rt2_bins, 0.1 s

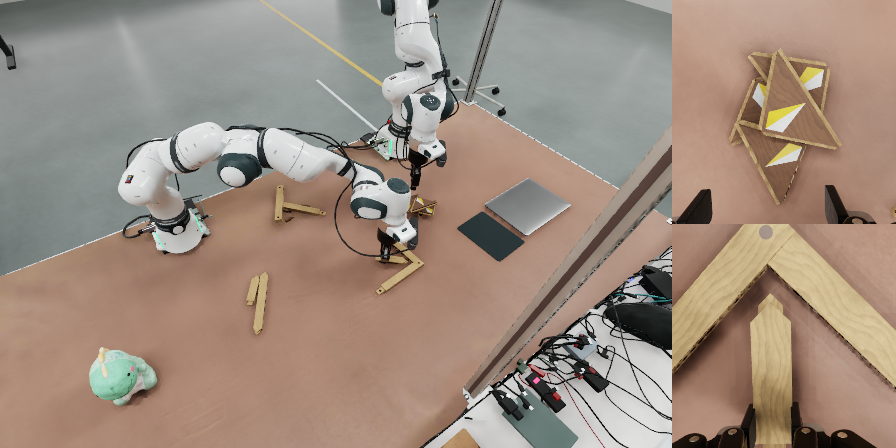R 478 68 25, -1 -1 -100, 76 -65 0, 27. L 303 330 135, 0 0 -100, 77 -64 0, 80. Camera 1061 -512 1104, -56 36 -75, 53 85 1

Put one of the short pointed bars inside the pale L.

0 128 128 128 128 128 128 255 128 128 128 128 128 128 27
